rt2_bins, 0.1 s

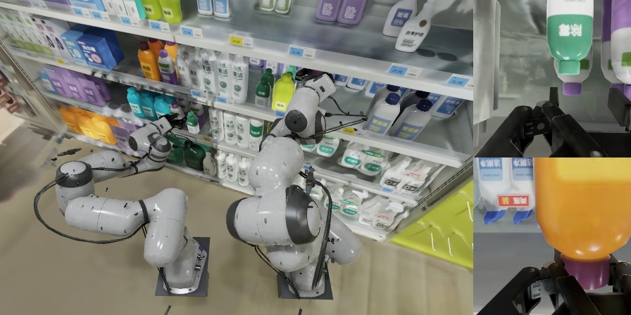R 537 -278 565, 92 -38 -10, 38 92 0, 42. L 673 343 178, 84 -43 -34, 45 89 -1, 58. Camera -315 10 1140, 60 2 -80, 2 -100 -1

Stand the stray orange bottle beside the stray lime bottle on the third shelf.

0 129 128 122 129 130 129 248 128 128 128 128 128 128 89
